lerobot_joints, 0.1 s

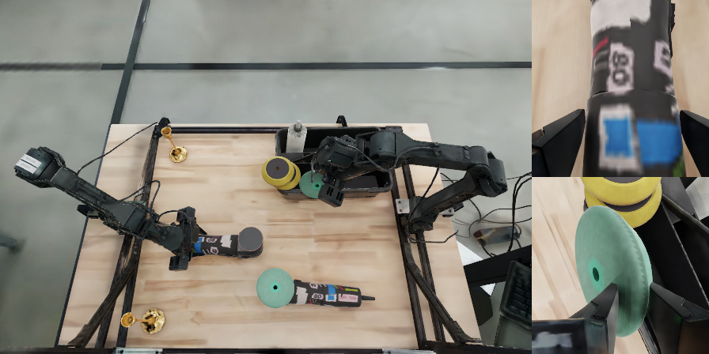R joints -9 82 79 -67 10 11, 78 -157 226, 22 33 -92, 92 -39 8, 19. L joints -25 63 16 -6 -14 -19, -70 213 47, -3 -64 -76, -100 3 2, 62. Camera -304 6 1040, 42 1 -91, 0 -100 -1
{"right_j1.pos": -8.8, "right_j2.pos": 81.7, "right_j3.pos": 79.5, "right_j4.pos": -67.2, "right_j5.pos": 9.7, "right_j6.pos": 10.7, "right_grip.pos": 23, "left_j1.pos": -25.4, "left_j2.pos": 63.0, "left_j3.pos": 15.6, "left_j4.pos": -5.5, "left_j5.pos": -13.8, "left_j6.pos": -19.1, "left_grip.pos": 77}

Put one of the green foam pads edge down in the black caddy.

{"right_j1.pos": -9.4, "right_j2.pos": 80.7, "right_j3.pos": 78.7, "right_j4.pos": -68.0, "right_j5.pos": 12.3, "right_j6.pos": 6.6, "right_grip.pos": 0, "left_j1.pos": -25.4, "left_j2.pos": 63.0, "left_j3.pos": 15.6, "left_j4.pos": -5.5, "left_j5.pos": -13.8, "left_j6.pos": -19.1, "left_grip.pos": 60}
